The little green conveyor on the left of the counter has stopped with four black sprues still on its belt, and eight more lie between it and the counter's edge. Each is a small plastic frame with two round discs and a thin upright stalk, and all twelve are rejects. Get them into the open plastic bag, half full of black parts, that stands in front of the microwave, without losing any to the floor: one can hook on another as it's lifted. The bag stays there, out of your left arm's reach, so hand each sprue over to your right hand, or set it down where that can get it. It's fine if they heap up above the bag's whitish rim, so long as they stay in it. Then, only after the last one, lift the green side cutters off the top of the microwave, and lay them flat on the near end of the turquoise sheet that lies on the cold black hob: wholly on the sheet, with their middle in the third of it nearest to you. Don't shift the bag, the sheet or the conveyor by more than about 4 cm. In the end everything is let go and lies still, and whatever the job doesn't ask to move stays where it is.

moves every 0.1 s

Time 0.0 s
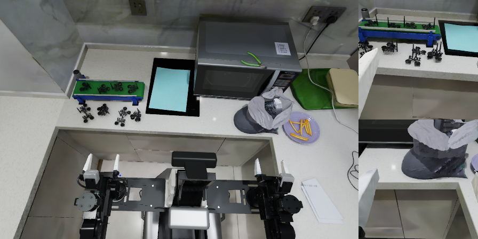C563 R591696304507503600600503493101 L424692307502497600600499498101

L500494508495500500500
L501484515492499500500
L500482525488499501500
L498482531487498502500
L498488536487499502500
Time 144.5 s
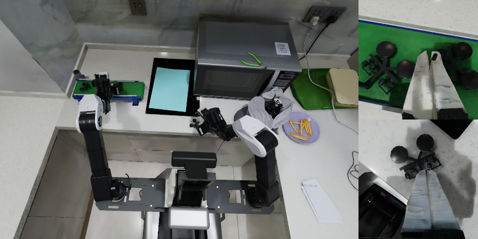C563 R526736364464576554583500556004 L404722416490551585599499512003

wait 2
R500489500 L500490500
R500478500 L500480500
R500469500 L500471501
R498463502 L499468502
R498474502 L499481501
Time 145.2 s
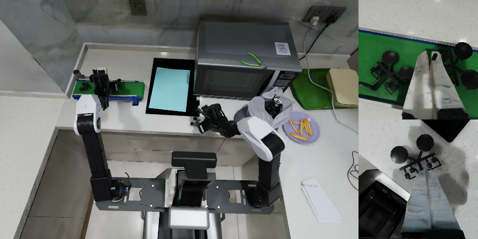C563 R526727363464577553583500556004 L405713416490551585599500512003

R499486502 L500492501
R500495500
hold
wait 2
R507495501500501500497 L509501496500503500497
R513490502500503500497 L519501493500505500497
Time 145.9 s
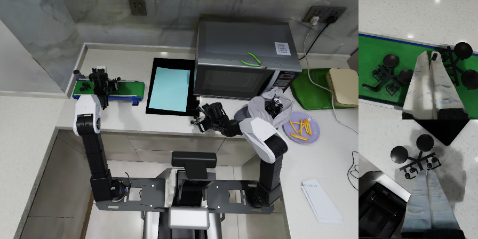C563 R526725363464577553583500556004 L405711416490551586599500512003

R520483503500505500497 L529500490500507500497
R523479504501506500497 L535499488500509501497
R525476505502506501497 L537499487500510501497
R524475506502506501497 L537500487500510500497
R525476506502507501497 L537500487500510500497
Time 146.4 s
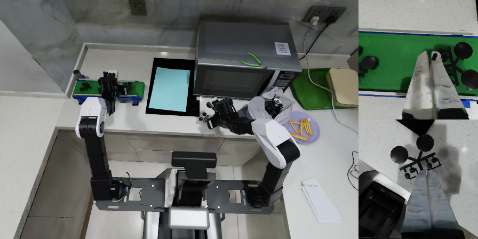C563 R538717364470577555588500548004 L422712410503551586600500496003

R525476505502507501497 L536500487500509501497
R525476504502506501497 L536500487500509501497
R525476505502506501497 L537500486500510501497
R525476505502507501497 L537500486500510501497
R525476505501507500497 L537500486500509500497
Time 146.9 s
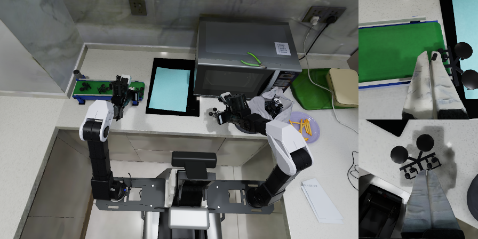C563 R550708365476577559593500538004 L439712403515551584598501481003

R525476505501506500497 L537500487500509500497
R525476505502506501497 L536501487500510500497
R526478505502506501497 L536502487500510500497
R526478504502506500497 L536503486500509501497
R527479505502507500497 L537504486500510501497
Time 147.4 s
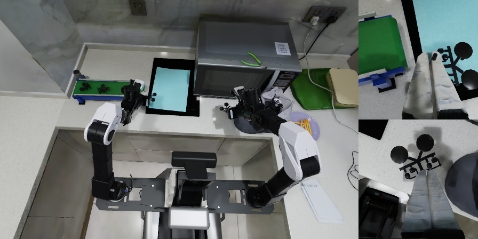C563 R561699367482577561596500528004 L456714397528552581594501466003

R527480504502507500497 L537504486500510501497
R529483504501506500497 L535506487500509500497
R529485504501506500497 L535507486500509500497
R531487505501507500497 L535508486500510501497
R531489505501507500497 L535511486500510501497
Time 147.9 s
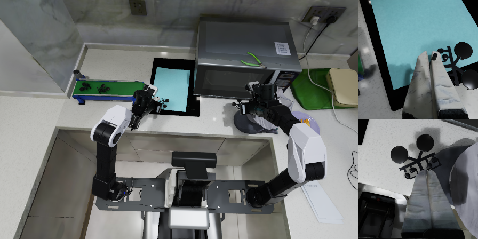C563 R573693368488577563598500519004 L471716391539551577588502453003

R532492505501507500497 L535512487500510500497
R532494504501507500497 L535513486499509501497
R532495503501506500497 L534513486499509501497
R532495504501506500497 L535512487500510501497
R533495504501507500497 L534512488500510501497
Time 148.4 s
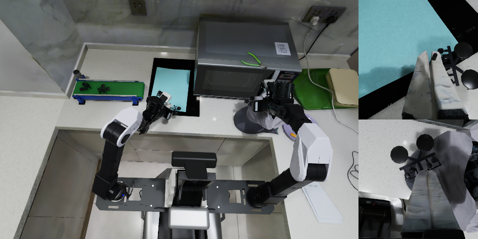C563 R588690369494576565600500509004 L487721384550552569580503440003

R532496504501507500497 L534512487500509500497
R532498504500507500497 L534511487500509500497
R532499504500506500497 L535511487500509500497
R529507504500506500497 L535512488500509500497
R526514503500505500497 L533513488501508500497
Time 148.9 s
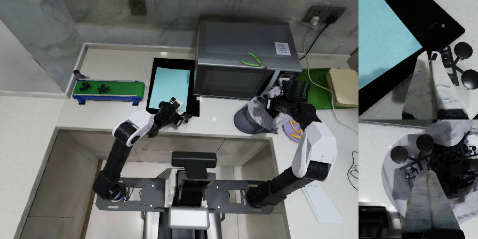C563 R602688371501575566600500499004 L503728377559553561571503429003

R516512501 L521509492501505500497
R508516499 L517509494500503501497
R503517501 L516509495
R502518500 L517508495500502500497
R501516499 L514509494
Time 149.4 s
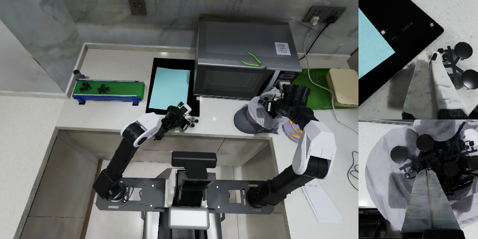C563 R606695371502575566600500497004 L512733374562554557566504425003

R501512499 L510506496
R501509500 L509504497
R501508500 L508504498
R501508500 L507504498
R501508499 L506505498
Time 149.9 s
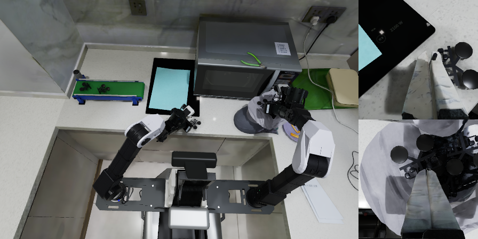C563 R606699371502575566600500497004 L516736372562554557565503424003

R501509499 L507504498501501499497
R501507499 L505503498
R500506499 L503501499
R500505499
R500505499
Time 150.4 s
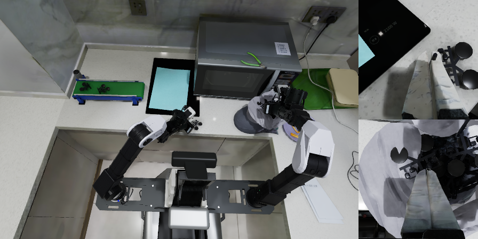C563 R606700372503574567600499497004 L518737371563553556565504424003

R500505499
R500505498
R500505498
R500504498
R500504498
R500504498
R500504498
R500503498
R500503498
R500503499
R500503499
R500503499
R500503499
R500502499
R500502499
R499502499
R500502499
R499502499
R499502499
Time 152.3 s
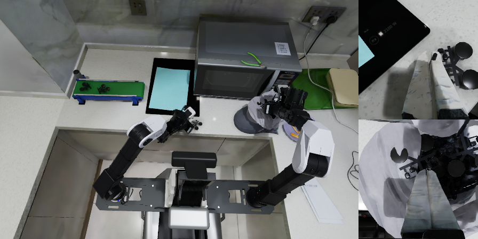C563 R607700372502574567600500497003 L518737371563553556565504424003

R499501499499501501521 L500499500500500500540
R499500499499501501521 L499499500500500500540
R500489502502500500514 L497491497500500500540
R502473506506500499500 L495482495500500500531
R500462506507500498500 L490471496500499500518
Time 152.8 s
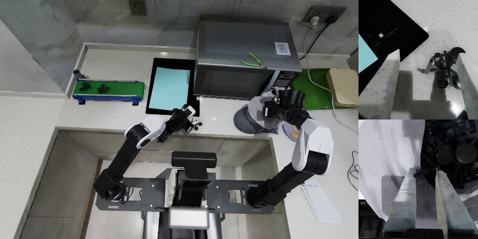C563 R606704368501580560600502497023 L517732371564552557565504424060

R498457505508500498500 L485469496500498500507
R489462503509498499500 L476474500500495500500
R481468502508495499500 L469481505500493500500
R476477501507494499500 L464489509499492500500
R475483502508494499500 L462493510499491500500
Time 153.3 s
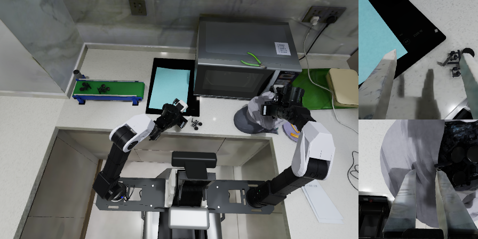C563 R599698367497579561600501502023 L505721373559552563572503430064

R474485501508495499500 L462494510499490500500
R474487500507495499500 L463494510500490500500
R473486501507494500500 L463493511500491500500
R473487502507494500500 L463493510500491500500
R474488502507494500500 L463492511500491500500
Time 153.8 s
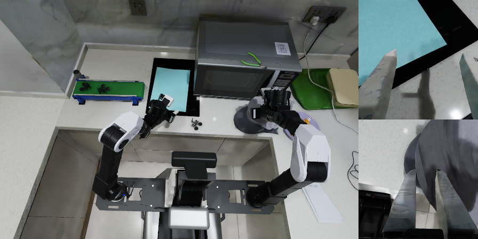C563 R587700365492579560599501511023 L488718379548551571582503442064

R473489502507494500500 L463493510500491500500
R474490502507494500500 L463494510500490500500
R473491502507494501500 L463495509499490500500
R474492502507494501500 L463495508499491500500
R473492502506494501500 L462494508500491500500
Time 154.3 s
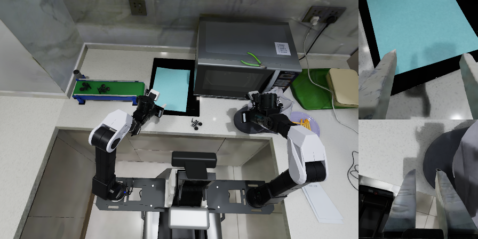C563 R575704363487579559598500521023 L471714384537551578590503456064

R473493502506494501500 L462495508500490500500
R473493503506494502500 L462496507499490499500
R474496503506494502500 L462497506499491499500
R474497503506494502500 L461497506500491500500
R474498503506495501500 L461498505500491500500
